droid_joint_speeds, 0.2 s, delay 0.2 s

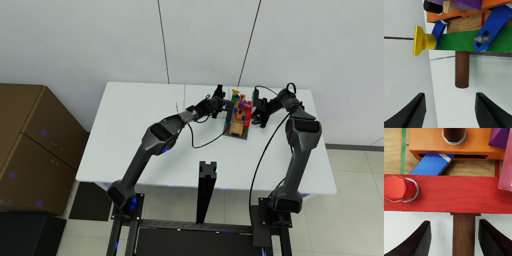R joints -6 125 -89 29 58 -102, 442 -267 43, 9 37 -92, 99 -17 3, 48. L joints -40 139 -115 28 23 45, 509 -93 102, 67 -35 -65, -66 13 -74, 49. Camera -179 21 1016, 49 3 -87, 4 -100 -1

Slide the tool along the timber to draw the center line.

[-0.11, -0.20, -0.23, -0.09, 0.44, 0.12, 0.52, 0.00, 0.00, 0.00, 0.00, 0.00, 0.00, 0.50]
